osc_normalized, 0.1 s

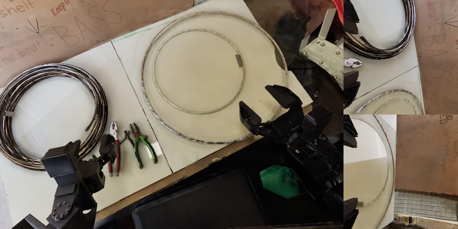R 341 -249 156, 93 17 -32, 18 -98 -1, 82. L 371 217 159, 75 -11 -65, -15 -99 -1, 63. Camera 212 40 764, 23 -8 -97, -35 -94 -1

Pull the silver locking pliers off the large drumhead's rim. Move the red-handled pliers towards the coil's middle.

[-0.139, -0.075, -0.053, -0.018, 0.082, 0.038, -1.00, -0.044, -0.023, -0.087, 0.027, 0.151, -0.032, -0.51]
